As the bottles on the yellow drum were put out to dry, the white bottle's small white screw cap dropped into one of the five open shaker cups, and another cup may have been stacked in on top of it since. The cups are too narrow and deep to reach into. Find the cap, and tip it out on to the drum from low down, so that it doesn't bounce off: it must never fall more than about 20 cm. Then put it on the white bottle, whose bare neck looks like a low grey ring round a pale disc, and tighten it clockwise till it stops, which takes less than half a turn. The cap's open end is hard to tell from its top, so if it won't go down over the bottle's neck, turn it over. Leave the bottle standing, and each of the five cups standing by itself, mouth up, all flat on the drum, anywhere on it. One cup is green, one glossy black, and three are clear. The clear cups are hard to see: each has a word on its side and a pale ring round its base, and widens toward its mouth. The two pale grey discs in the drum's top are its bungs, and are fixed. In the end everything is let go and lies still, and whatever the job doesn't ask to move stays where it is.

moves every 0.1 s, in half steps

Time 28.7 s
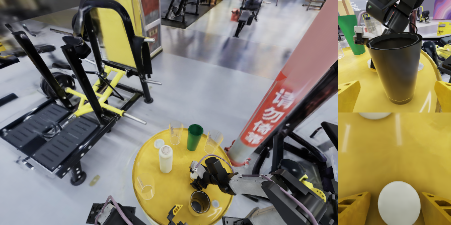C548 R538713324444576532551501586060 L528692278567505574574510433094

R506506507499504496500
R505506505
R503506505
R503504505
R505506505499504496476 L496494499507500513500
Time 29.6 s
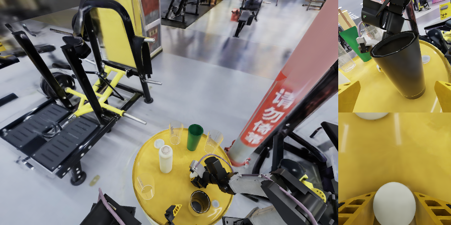C548 R538714325445577533552501585043 L525688277567509573565540435093

R502504501500502498491 L472460497548512560495
R502478501 L472464497552514565494
R502450501 L470468497555514569500
R498424509490502502490 L472464497552516567495
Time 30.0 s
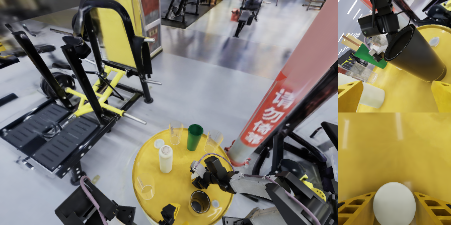C548 R540713323448580529552504585043 L520683277568514572541574446086

R488404526488504509490 L476456494549516564500
R465390542477510524490 L482446492546518560494
R457390540465516532490 L483442492544518559500
R440386509449524536490 L481442497544518561495
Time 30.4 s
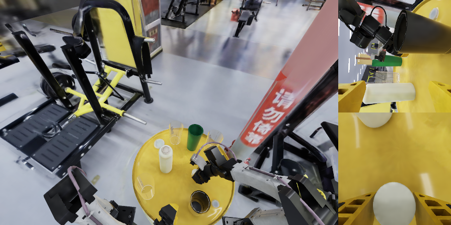C548 R539701323449585513558523578043 L512676278568522570496596474078

R429382479439528536490 L481444499544520561500
R420376463432532534490 L481444499544522559500
R412374454428532533490 L479444499545524563500
R415376449425534529490 L477444498547524564500
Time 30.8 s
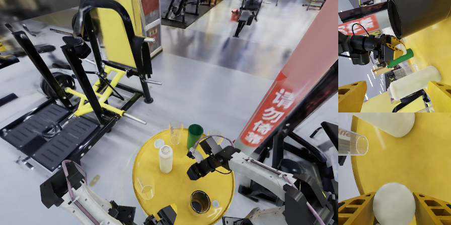C548 R529686316442581491566554552043 L506668280566529569458591501076

R422380444420534527490 L477442498547524562500
R431388431417530521490 L489450505538520552500
R435394422416526517490 L499458513532516544500
R440412418419518513490 L515474525524512531500
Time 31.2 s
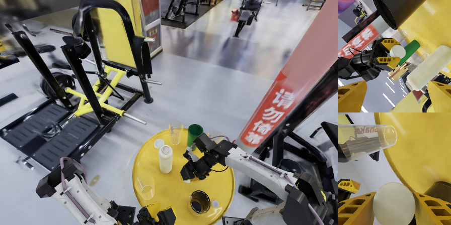C548 R520673305436570468570570514043 L504662281566534567438575523076

R442428420422510510490 L526484539522508523500
R451446436436504508490 L519494532519504520500
R459458453451500508490 L502510524523504525500
R471460474470500512490 L501512510515502519500
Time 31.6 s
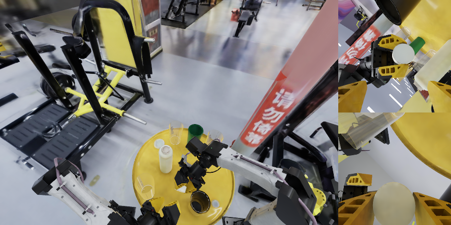C548 R515670295437558449572568488043 L507659284566534567435570529076

R481462488485500514490 L501508510509500510500
R487462497496500516490 L501506510506496507500
R487466499500498515490 L501506510503496505500
R490468501502498514490 L501504506
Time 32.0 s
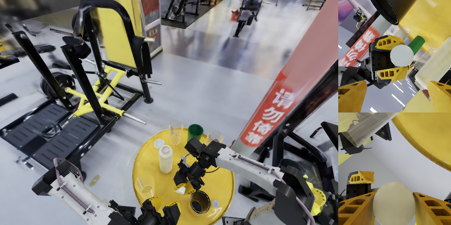C548 R514669294436555446572568483043 L507660285565534568433567531076

R490468501502498514490 L501504504
R492472502503498512490
R494478501504498509490
R496484501504498507490
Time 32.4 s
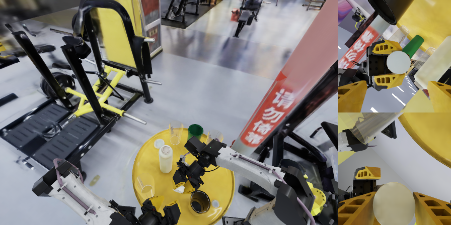C548 R513666294434552446569570483043 L507661285564534568432566531076

R500490500503498505490
R500494500
R502494500
R502496500
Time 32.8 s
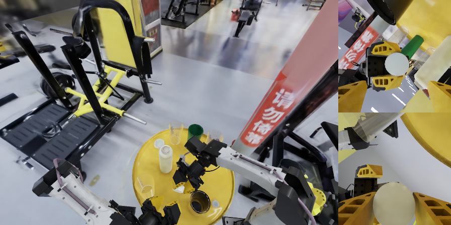C548 R512665294433551446568572485043 L507661285564535568431566531076

hold
hold
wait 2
L512502515500500498495
L523506533500500498495
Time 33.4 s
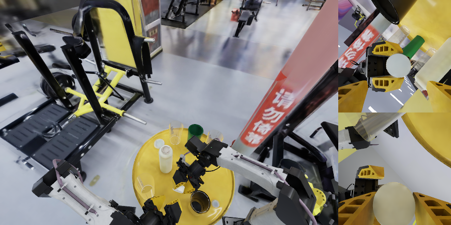C548 R512665294433551446568572485043 L509660287564533569434570528073

L526516545503502505494
L522528546508506515500
L521532534508510516500
L521532526508510516500
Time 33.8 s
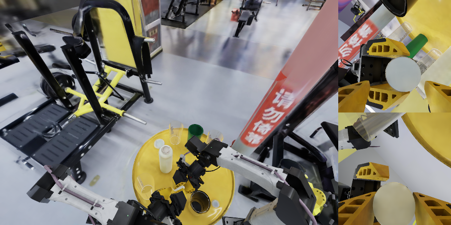C548 R512665294433551446568572485043 L514661294563532570435571526069

L517532516506510515500
L514530513506510515500
L508528506503508512494
L502522500502508510494
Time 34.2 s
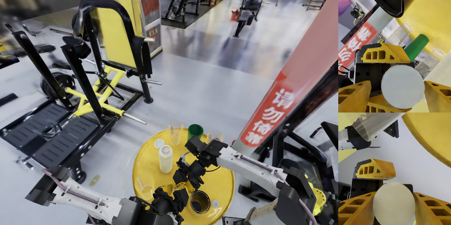C548 R512665294433551446568572485043 L516663297564533570433568529064

L499520496502506508500
L500516498501504504500
L498516499
L498516499
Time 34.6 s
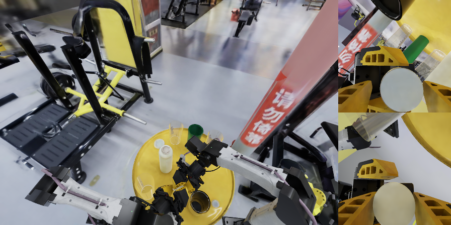C548 R512665294433551446568572485043 L516664297564534569432567530063

L498512499501502504493
L500506498500502502493
hold
hold
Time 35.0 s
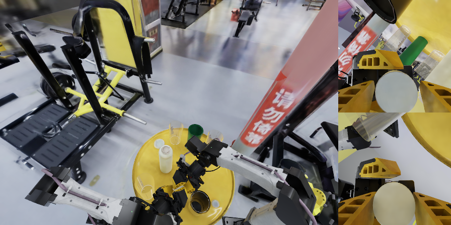C548 R512665294433551446568572485043 L516665297564535568432566530057

hold
hold
L500498500500500500478
L500498500500500500478
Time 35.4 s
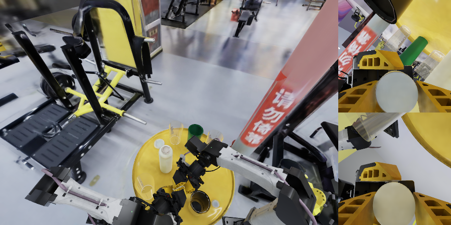C548 R512665294433551446568572485043 L516665297564535568432567530044

L500498500500500500490
L498500500500500500491
L500500500500500500491
L500500500500500500492
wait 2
R500502500500500498531
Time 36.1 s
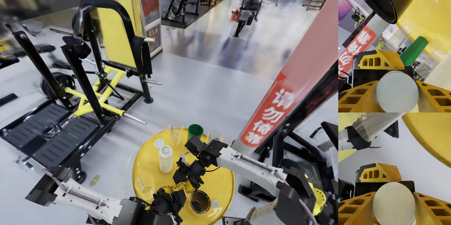C548 R512665294433551446568572485049 L516665297564535568432567530043

R500502500500500498531
R500502500500500498519
hold
hold
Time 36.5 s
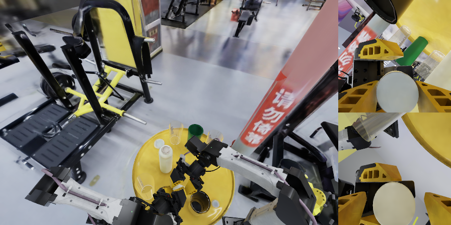C548 R513665294433551446568572485073 L516665297564535568432567530043

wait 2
R519486516
R537472532
R543460555508500508500
R540460568518498514500
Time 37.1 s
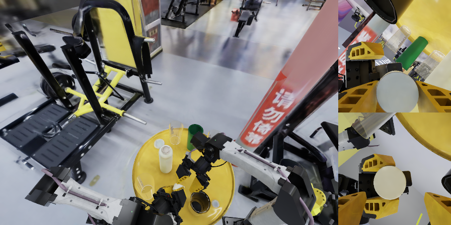C548 R520660297435552445571568480073 L516665297564535568432567530043

R527478567530494521500
R515496566542494528500
R500522566558494533500 L498496507492490492490
R490540567567494537500 L493492514483480484490
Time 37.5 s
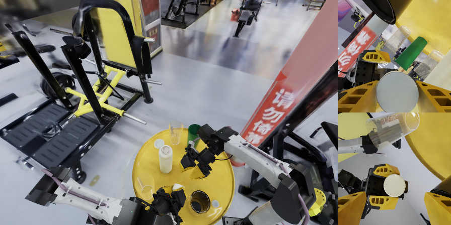C548 R521661309427553457559581499073 L515666297563536569431566529043

R491552554569494534507 L492482527469464469490
R494552549568496532507 L494462534460450450490
R496548550568496530507 L498448540454438433490
R500548549565496529500 L496446542452434424490
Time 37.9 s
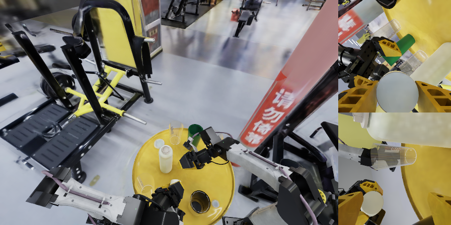C548 R518669319416550477541585534082 L512665302552541575437577502043

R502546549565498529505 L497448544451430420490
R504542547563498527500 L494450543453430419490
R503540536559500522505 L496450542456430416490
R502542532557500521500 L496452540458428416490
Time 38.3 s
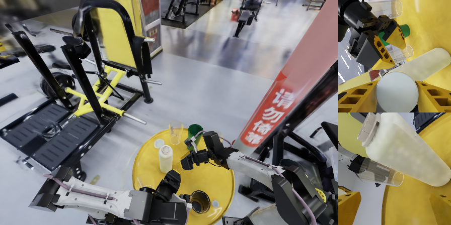C548 R516674328408538495525571566088 L509661309537545581467588466043

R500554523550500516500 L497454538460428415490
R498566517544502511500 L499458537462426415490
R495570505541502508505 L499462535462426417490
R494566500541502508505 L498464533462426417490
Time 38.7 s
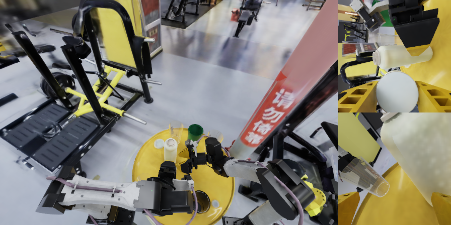C548 R515680332404526506518549585092 L506657316520551584511584446043

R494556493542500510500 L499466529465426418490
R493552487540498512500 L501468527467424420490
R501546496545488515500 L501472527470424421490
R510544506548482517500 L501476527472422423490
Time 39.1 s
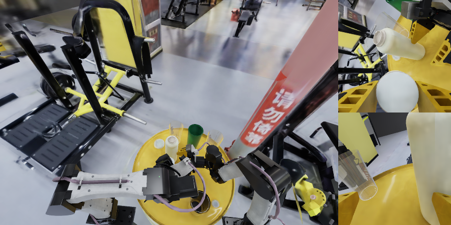C548 R513685333401512509511524597093 L503654320506560580556564447043

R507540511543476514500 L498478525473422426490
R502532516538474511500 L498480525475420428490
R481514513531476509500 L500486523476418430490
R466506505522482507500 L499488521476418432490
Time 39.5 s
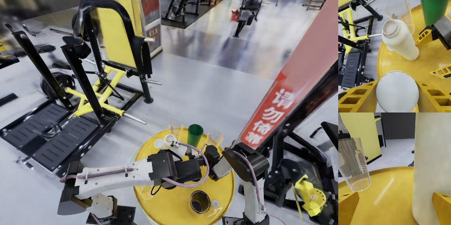C548 R513690336400505501501508600093 L501652324496569573585540467043

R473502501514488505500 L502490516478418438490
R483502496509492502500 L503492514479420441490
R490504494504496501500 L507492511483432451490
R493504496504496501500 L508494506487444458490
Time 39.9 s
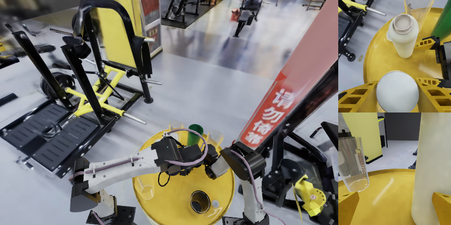C548 R511690337400504498498504600093 L500652327489579560599511504043

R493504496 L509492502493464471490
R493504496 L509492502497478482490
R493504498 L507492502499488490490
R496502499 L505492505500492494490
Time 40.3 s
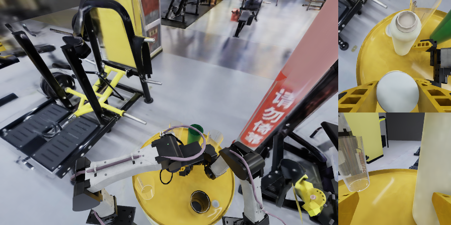C548 R510691336400504497497503600093 L501653326489582556599503514043

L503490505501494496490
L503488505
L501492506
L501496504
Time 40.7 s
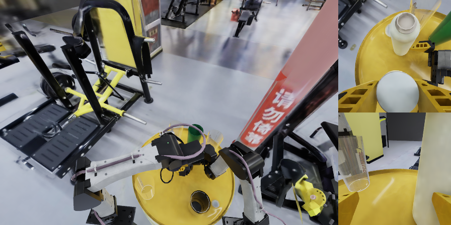C548 R510691336400504496497502600093 L501652326489582556599501516043

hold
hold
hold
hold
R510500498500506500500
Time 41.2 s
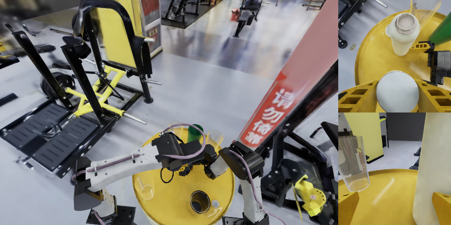C548 R510690336400503496497501600093 L501651327490582556599501517043

R519500495500510500500
R519508503497526495500 L503498522502496501490
R518514512492542492500 L508498541502490501490
R513508536496562491500 L511500569500482502490
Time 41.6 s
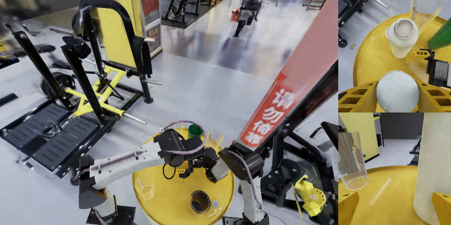C548 R511693335400506506506504600093 L503651331487582556598500521043

R512498555499576490500 L513500583501480504490
R516492564502578491500 L511502576500482502490
R524492568502576493500 L509502560500488502490
R518492562501560498500 L506500532
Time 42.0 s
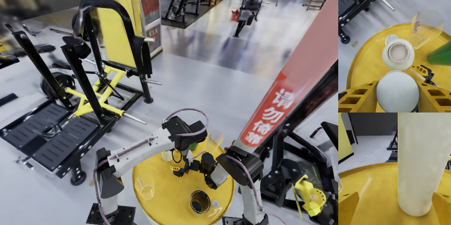C548 R510695341407511536536501593093 L504652343481582554594501533043

R509492553500546500500 L503498512
R507490537500532502500
R507488527500522502500
R509492520499514502500
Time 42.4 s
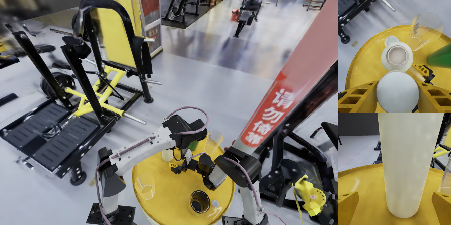C548 R510695345413511547547500588093 L505651344480582554594500533043

R510492516499510502500
R507492513499508502500
R509494510499508502500
R506494509499506502500
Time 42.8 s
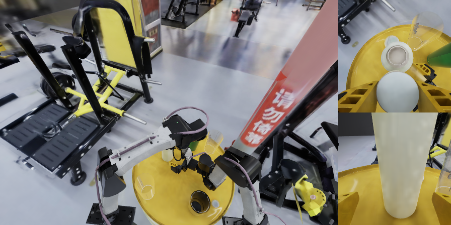C548 R510694346414511549550500587093 L505651344480582554595501533043

R506494507
R503494503
R503494503
R502494501
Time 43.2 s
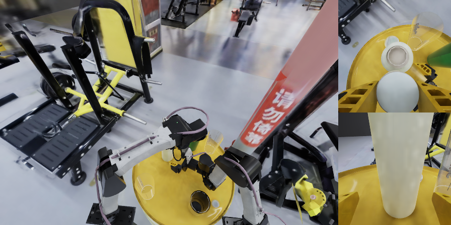C548 R510694347414511550551501586093 L505651344480582554595501532043

R502494500
R500494500
R500494500
R500494500
R500494500
R500496498
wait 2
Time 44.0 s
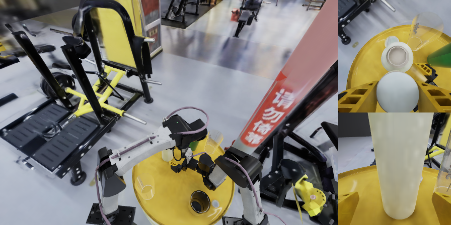C548 R510694347414511550551501586093 L505651344480582554595501532043

hold
R485500514 L495508520
R469500531 L487518538
R455500540 L483524548
R452510539 L476530545
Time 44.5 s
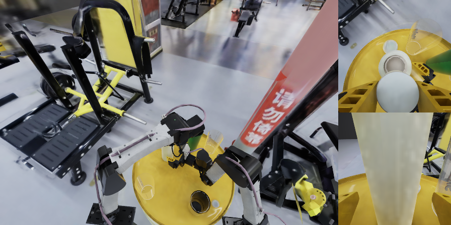C548 R506690352414507551551499586093 L503652350481581556594500533043

R459526525495500495500 L481532530495502505490
R465538515492500494500 L487532520495504505490
R477540508492502494495 L490536509495502503490
R486538503492502494495 L493536504
